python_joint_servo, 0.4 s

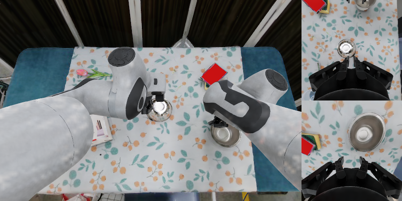R joints 21 9 -23 -140 27 144 19, 477 -244 95, 0 21 -98, -100 -2 0, 56. L joints -13 10 -10 -132 -18 145 34, 491 13 135, 0 -22 -98, -100 -4 1, 16. Camera 224 -1 843, 37 2 -93, 7 -100 1
right.servo_j([0.362, 0.153, -0.397, -2.446, 0.477, 2.521, 0.338])
right.gripper.move(0.056)
left.servo_j([-0.233, 0.172, -0.168, -2.300, -0.311, 2.535, 0.594])
left.gripper.move(0.016)

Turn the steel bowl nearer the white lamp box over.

right.servo_j([0.345, 0.361, -0.222, -2.204, 0.731, 2.412, 0.206])
right.gripper.move(0.030)
left.servo_j([-0.177, 0.288, -0.178, -2.308, -0.451, 2.675, 0.710])
